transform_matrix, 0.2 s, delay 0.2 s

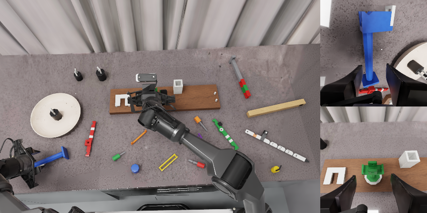R 421 30 130, 71 1 -70, 2 -100 0, 60. L 208 425 66, 40 -11 -91, 87 35 34, 42. Camera 2 9 852, 45 -1 -89, -3 -100 0
right matrix: 0.705 0.016 0.709 0.421 0.011 -1.000 0.012 0.030 0.709 0.000 -0.705 0.130; gripper: 0.060
left matrix: -0.283 0.871 0.401 0.208 0.928 0.355 -0.115 0.425 -0.242 0.340 -0.909 0.066; gripper: 0.042

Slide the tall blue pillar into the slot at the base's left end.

right matrix: 0.704 0.016 0.710 0.421 0.011 -1.000 0.013 0.030 0.710 -0.002 -0.704 0.130; gripper: 0.061
left matrix: -0.286 0.884 0.369 0.209 0.923 0.358 -0.143 0.420 -0.258 0.299 -0.919 0.057
